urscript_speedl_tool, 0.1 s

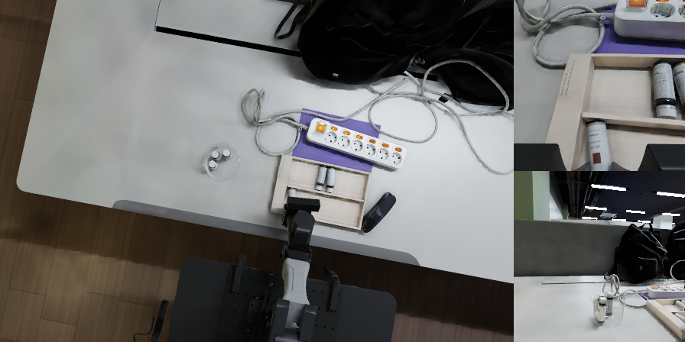R 96 1478 -4, 0 67 74, 99 11 -10, 20. Camera 1508, -1 100 7, 100 1 0

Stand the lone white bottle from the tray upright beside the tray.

speedl(in_tool([0.095, -0.014, -0.093, 0.01, 0.27, -0.04]), a=5)
rq_move(225)
